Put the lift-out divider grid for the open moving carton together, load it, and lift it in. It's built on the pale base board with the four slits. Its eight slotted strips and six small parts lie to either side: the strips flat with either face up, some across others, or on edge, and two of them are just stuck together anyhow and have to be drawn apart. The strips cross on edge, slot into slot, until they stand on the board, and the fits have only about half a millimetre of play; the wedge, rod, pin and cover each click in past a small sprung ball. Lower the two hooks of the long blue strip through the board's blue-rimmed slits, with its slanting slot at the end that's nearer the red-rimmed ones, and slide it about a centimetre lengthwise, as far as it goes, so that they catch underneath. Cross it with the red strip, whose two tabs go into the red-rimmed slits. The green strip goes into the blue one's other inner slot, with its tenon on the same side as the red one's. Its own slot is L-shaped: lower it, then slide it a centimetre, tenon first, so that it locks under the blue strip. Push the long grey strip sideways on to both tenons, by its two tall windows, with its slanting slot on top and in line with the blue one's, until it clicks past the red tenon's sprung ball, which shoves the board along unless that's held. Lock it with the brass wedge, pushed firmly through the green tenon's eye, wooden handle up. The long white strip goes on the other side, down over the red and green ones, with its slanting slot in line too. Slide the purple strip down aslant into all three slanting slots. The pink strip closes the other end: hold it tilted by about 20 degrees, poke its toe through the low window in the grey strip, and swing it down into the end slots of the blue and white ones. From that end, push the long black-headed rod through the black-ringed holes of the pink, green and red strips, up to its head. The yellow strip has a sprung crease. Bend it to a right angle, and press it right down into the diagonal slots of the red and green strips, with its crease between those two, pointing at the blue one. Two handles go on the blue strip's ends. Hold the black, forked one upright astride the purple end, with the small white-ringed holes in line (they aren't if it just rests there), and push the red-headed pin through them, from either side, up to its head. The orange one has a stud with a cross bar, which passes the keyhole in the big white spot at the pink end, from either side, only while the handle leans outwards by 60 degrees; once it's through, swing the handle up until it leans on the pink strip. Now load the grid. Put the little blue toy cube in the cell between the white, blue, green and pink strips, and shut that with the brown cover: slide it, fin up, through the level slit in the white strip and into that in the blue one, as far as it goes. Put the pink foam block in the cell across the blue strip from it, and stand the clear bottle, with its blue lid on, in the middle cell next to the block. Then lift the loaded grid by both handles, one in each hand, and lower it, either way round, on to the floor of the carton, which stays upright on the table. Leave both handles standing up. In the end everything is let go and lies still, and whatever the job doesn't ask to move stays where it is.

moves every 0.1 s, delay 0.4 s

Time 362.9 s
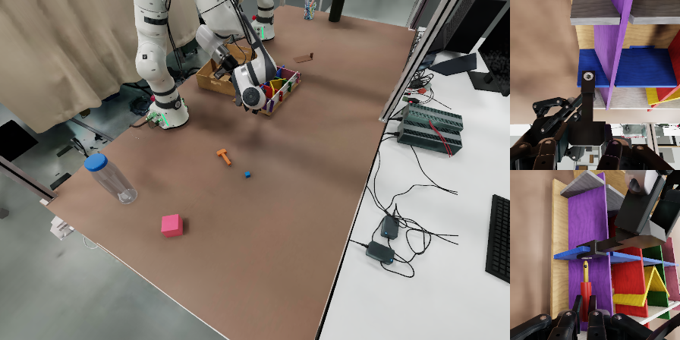C554 R502697505512565575539427557011e432556488 L489680514569557456554499584043e486601647

hold
L500501499
R500500500
R501500499
R502500499
R503500498
R504500498
R505500498
R506500497
R506500497
R507501496
R507502496
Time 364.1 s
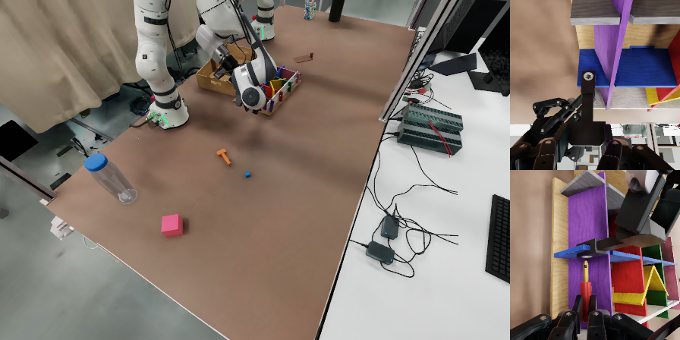C554 R502697505512565575538427557011e432556488 L489680514569557456554499584043e486601647

R507502495
R507503495
R506503496
R504503497
R503502497
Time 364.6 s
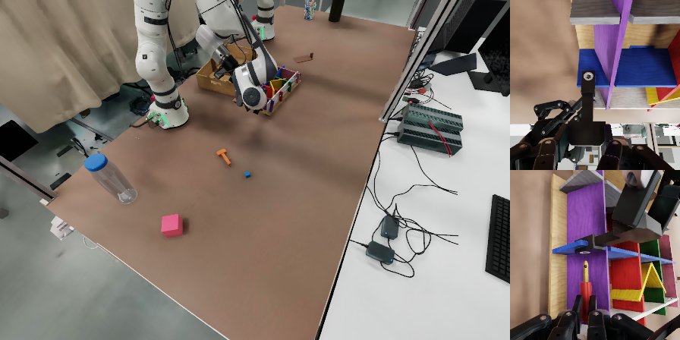C554 R504697504513565575538427557011e432557488 L489680514569557456554499584043e486601647

R503502497
R502502498
R501501498
hold
hold
